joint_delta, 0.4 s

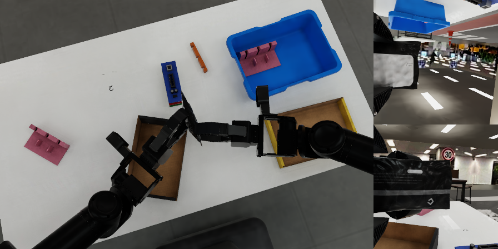R joints -20 -54 55 -103 -122 22 19, 378 -32 205, 36 92 -12, 1 -13 -99, 86. L joints -36 44 -84 -97 137 -4 -33, 426 -29 205, 56 -82 11, 0 13 99, 64. Camera 209 37 1024, 23 -7 -97, -29 -96 0

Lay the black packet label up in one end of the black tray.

R512467494488495501520500 L500500500500500500500488
